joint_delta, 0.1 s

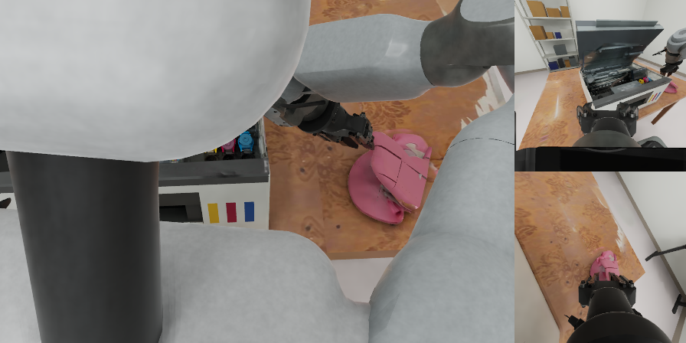R joints 30 66 -98 87 158 0 77, 512 -236 110, 21 -50 -84, -31 -85 43, 31. L joints 116 -69 -72 -136 -25 32 32, 299 325 233, 79 -24 -56, -28 -96 2, 89. Camera -119 -109 1028, 52 5 -85, 9 -100 0

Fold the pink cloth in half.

R519423518529513489449501
